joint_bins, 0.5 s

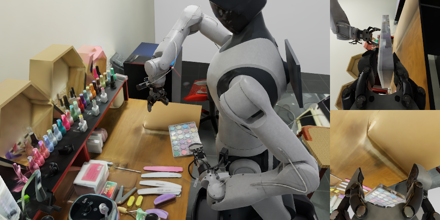R joints -148 70 142 -101 137 56 -28, 386 -90 129, 5 -4 -100, -59 -81 0, 95. L joints 132 -71 -91 -104 152 34 64, 151 119 84, 47 -88 9, -8 -15 -99, 25. Camera 88 950 890, 19 -79 -58, -97 -23 0

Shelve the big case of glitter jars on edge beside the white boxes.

157 108 94 123 37 129 225 201 126 129 127 132 84 106 131 0
